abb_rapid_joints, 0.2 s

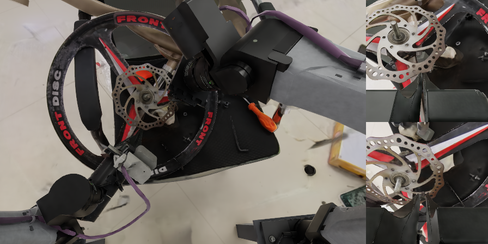R joints 43 96 81 -41 10 64, 310 -19 648, 52 25 -81, -28 -85 -45, 8. L joints -57 94 8 83 -21 29, 251 66 583, 81 -59 -5, -53 -68 -51, 2. Camera 57 3 1044, 42 -8 -90, -9 -99 5
T_ROB_R: MoveAbsJ [43.1,95.8,80.8,-40.6,10.0,64.3], vmax, fine, tool0;
T_ROB_R: g_MoveTo 8.1;
T_ROB_L: MoveAbsJ [-56.9,94.2,8.5,82.7,-21.0,29.3], vmax, fine, tool0;
T_ROB_L: g_MoveTo 1.6;

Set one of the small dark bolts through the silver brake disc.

T_ROB_R: MoveAbsJ [40.4,101.1,88.7,-44.3,2.4,70.1], vmax, fine, tool0;
T_ROB_R: g_MoveTo 0.0;
T_ROB_L: g_MoveTo 1.9;
